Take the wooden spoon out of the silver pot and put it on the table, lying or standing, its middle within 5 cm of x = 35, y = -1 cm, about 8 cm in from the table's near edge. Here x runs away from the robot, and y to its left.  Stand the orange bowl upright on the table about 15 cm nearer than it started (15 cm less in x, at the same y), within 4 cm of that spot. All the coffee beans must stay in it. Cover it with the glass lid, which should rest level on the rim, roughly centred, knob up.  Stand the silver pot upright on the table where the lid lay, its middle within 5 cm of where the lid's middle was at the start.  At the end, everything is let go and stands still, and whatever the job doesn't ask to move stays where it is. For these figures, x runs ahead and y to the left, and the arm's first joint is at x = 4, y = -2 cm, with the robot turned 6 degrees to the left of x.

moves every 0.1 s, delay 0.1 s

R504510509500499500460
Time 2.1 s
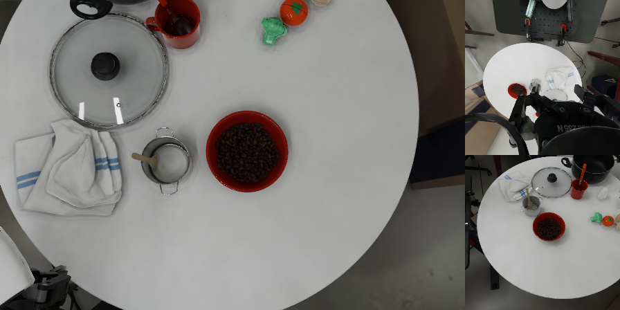C583 R435660233505600508402503521084e404577112

R508521517500499499460
R513530525501498499460
R516536530500497498470
R519538532500497498479
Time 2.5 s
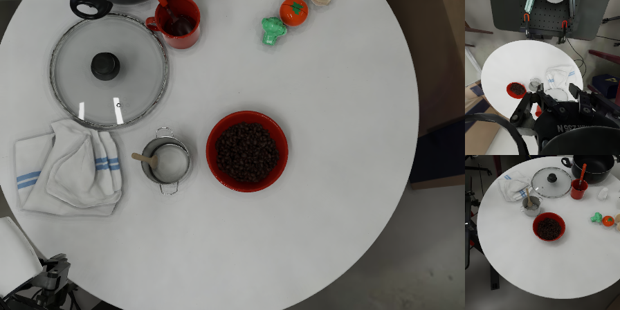C583 R436664237505599509402503521059e405575116

R521538533500497497488
R522537533500496497500
R522536533500496497500
R521535534500496497500
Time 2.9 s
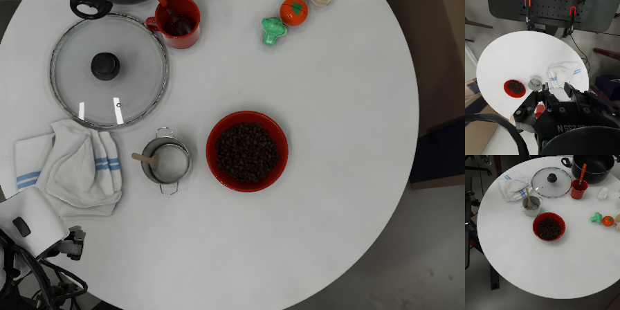C583 R440675245507599510402505518042e409570129

R522534536500496497500
R522535537500496497500
R522535537500496497500
R521536538500495497500
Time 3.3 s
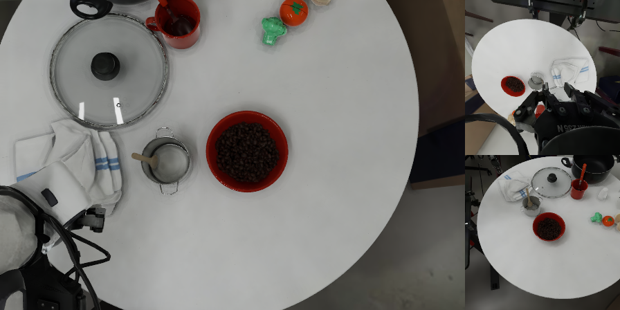C583 R444685253509599511401508515042e413567143

R521536538501495497500
R520536538501496498500
R520537538501496498500
R516527530500497498500
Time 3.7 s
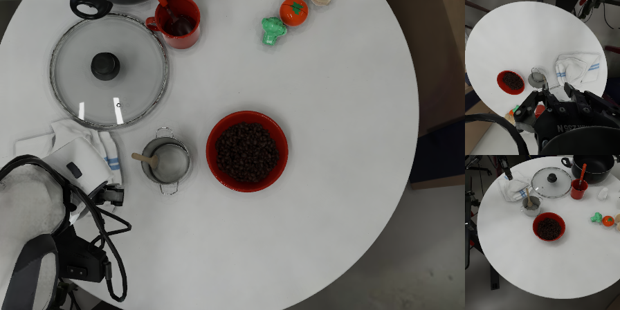C583 R449695261511599512401510512042e418566158

R515525528
R514522527501499498500
R513520526
R511516521
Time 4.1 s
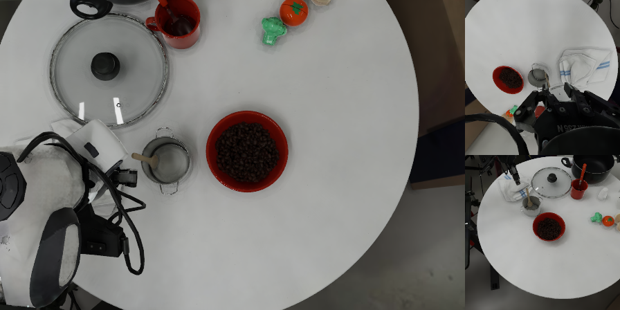C583 R452703267512599511401511509042e422568169

R510514519
R510512517502500499500
R510511516
R510510515
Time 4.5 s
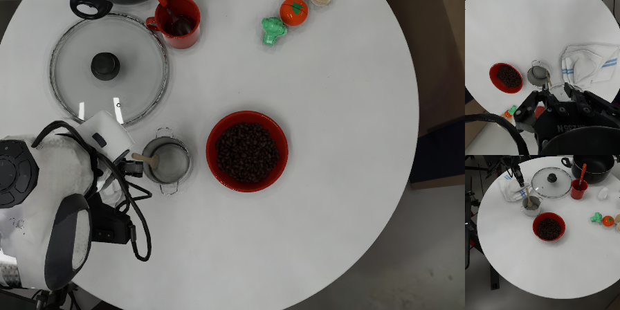C583 R453707270512599511401511508042e425570175

R510509514
R510509514
R510509514
R510508513
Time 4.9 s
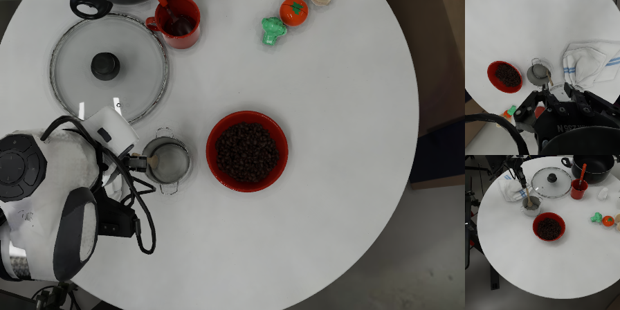C583 R454709273512599512401511508042e426571178

R509506511
R508504509
R507502508
R506501507
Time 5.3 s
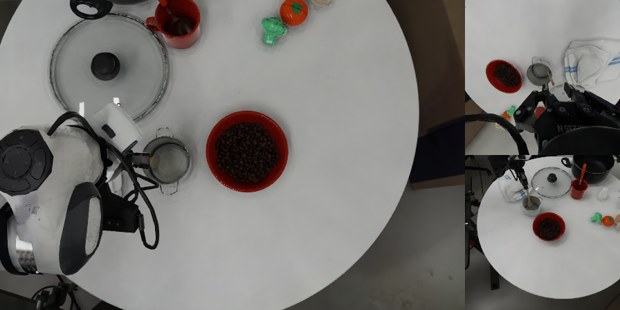C583 R455711274512599512401511508042e427572181

R505501505
R503501503
R502501502
hold
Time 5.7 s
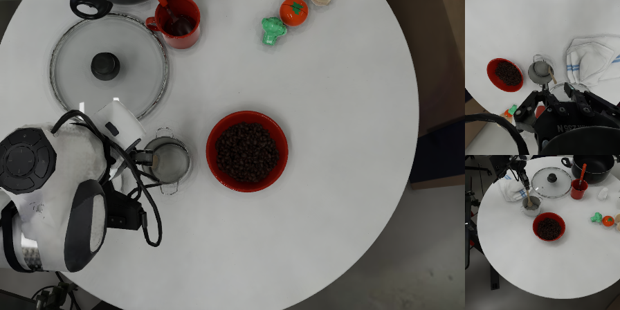C583 R457711275513598513401512509042e428573182

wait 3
R499502500
R500505500
R500508500
R500510500
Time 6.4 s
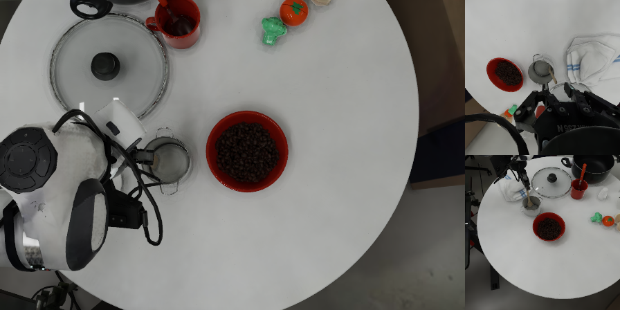C583 R457712276513598513401512509042e428573182

R500511500
R500511501
R500511501
R500511502
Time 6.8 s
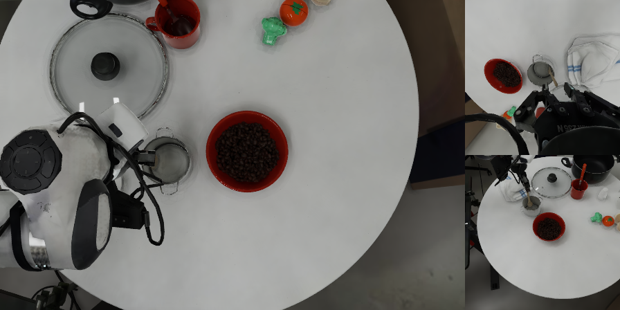C583 R457715276513598513401512509042e429574184

R500510502
R500508502
R500508502
R500509502
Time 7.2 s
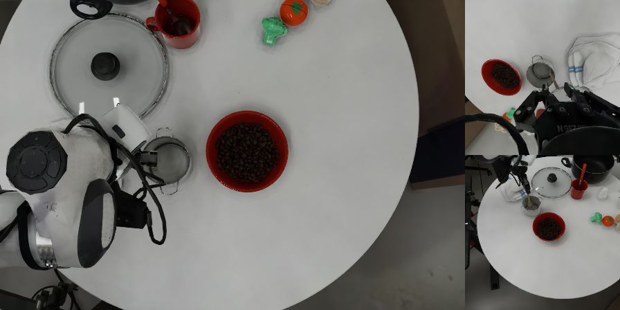C583 R457718276513598513401512509042e430575187

R500509501
R500510501
R500510501
R500510502
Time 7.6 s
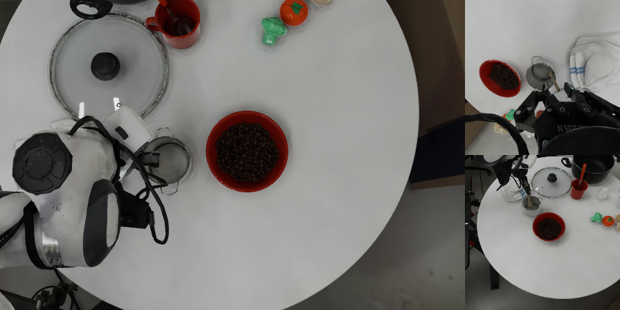C583 R458720276513598513401512509042e431576189

R499510502
R499510502
R499510502
R499508502
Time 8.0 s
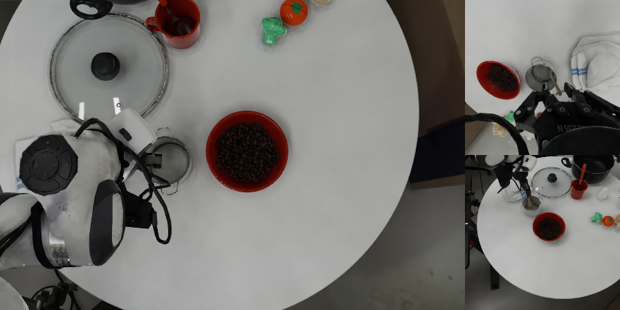C583 R459723275513598513401512509042e432578191

R498505502
R498503502
R497501502
R497500502
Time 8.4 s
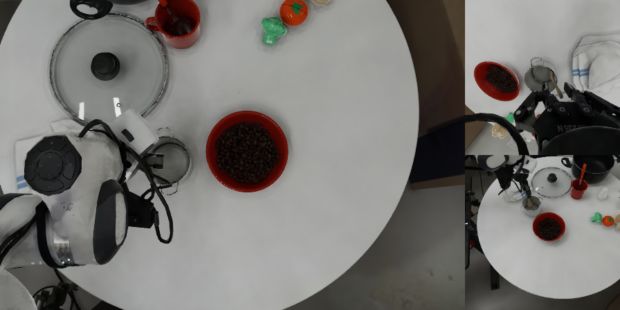C583 R459725276513598513401512509042e432579192

R497499502
R498499502
R498500501
hold
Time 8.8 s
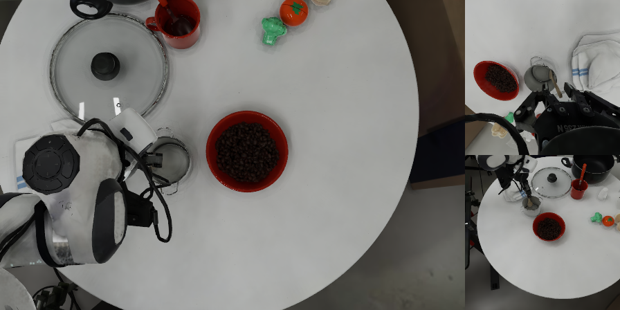C583 R458725276513598513401512508042e432579192

hold
hold
hold
R500500500500499500460
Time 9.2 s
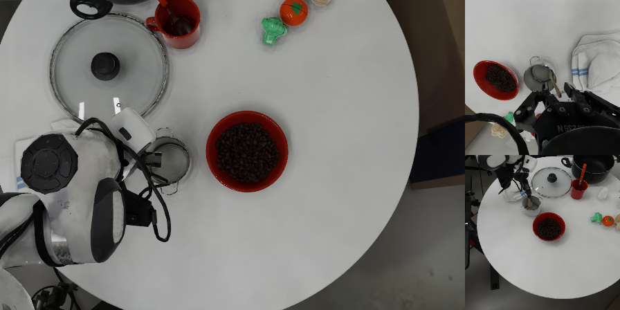C583 R458725276513598513401512508042e432579192

R500499500500499500460
R500499500500499500461
R500499500500499500470
R500499500500499500479
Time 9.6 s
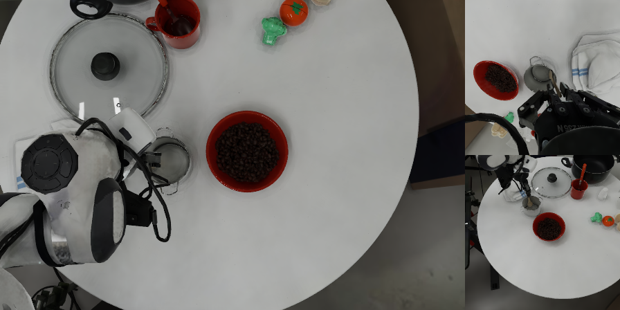C583 R458725276513598513401512508016e432579192

R500499500500499500488
R501486499
R503473498
R505460498
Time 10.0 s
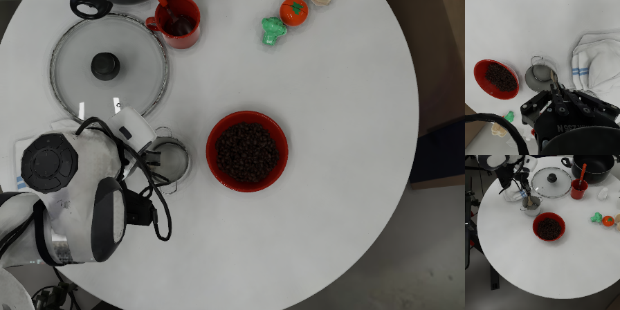C583 R459724277513598514401513508004e431578192

R506450495
R506445492
R505444490
R501450481492501501496
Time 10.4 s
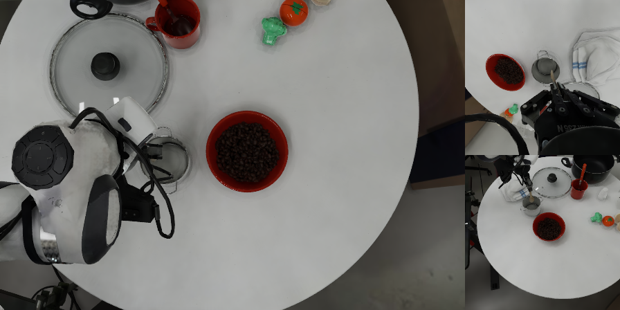C583 R461713279514598515401513508004e429574185

R498456472487500501496
R492472461482500502496
R488486455479499502496
R485500452476499503496
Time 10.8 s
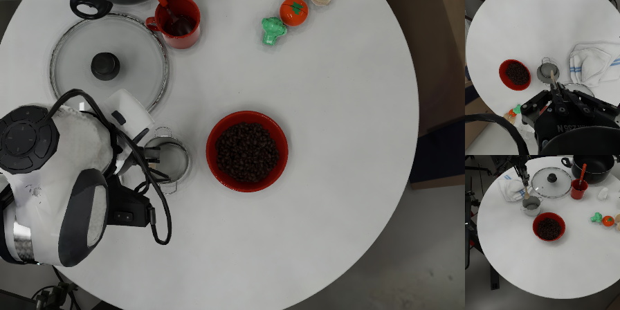C583 R461702272514599503401514506004e426571177

R484508454475499503496
R485513458474499503496
R486516462473499503496
R488520466472499503496
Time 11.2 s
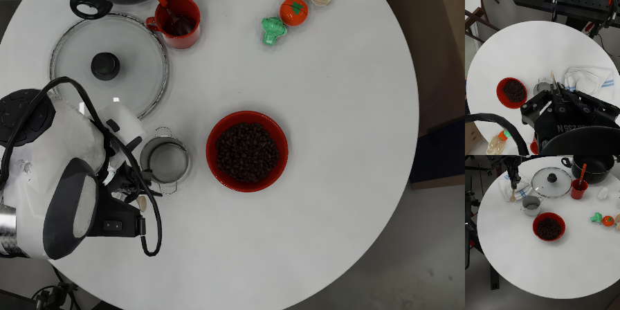C583 R457705258512597479401513502004e425571178

R489522469472498502496
R491522471472498502496
R491522472472498502496
R492521472471498502496
